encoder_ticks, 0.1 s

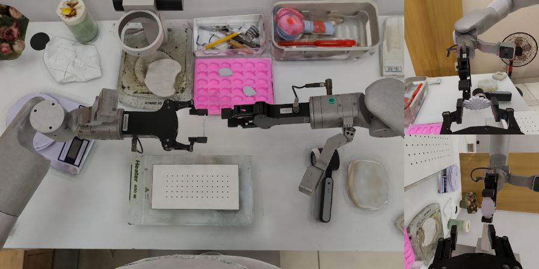R joints 65 67 -91 -105 -37 -45 -15, 338 -44 228, 1 97 -24, 2 24 97, 47. L joints -12 46 30 -104 -44 0 -61, 319 20 243, -1 -100 -4, -100 1 -1, 44. Camera 146 -9 878, 24 4 -97, 0 -100 -4
2785,2808,1010,858,1628,1539,1872,47,1914,2572,2389,865,1550,2047,1355,44

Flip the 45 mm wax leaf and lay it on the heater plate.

2841,2762,1002,892,1691,1532,2026,48,1869,2615,2409,820,1585,2102,1356,37
